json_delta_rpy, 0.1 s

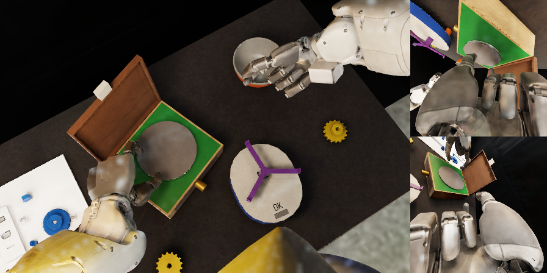R 487 -221 202, 10 98 -18, 2 18 98, 33, tips -45 -73 196, -41 -115 199, -22 -78 99, -2 -81 93, 16 -87 81. L 453 39 118, 11 -42 -90, 99 12 6, 50, tips -49 67 193, -47 130 199, -20 79 100, 0 81 94, 18 85 83. Camera 222 31 955, 26 -15 -95, -50 -86 0

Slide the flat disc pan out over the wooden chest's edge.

{"right": {"grip": 0.37}, "left": {"position": {"x": -1.5, "y": 7.2, "z": -6.0}, "rotation": {"roll": -0.1, "pitch": 0.8, "yaw": 2.4}, "grip": 0.53}}
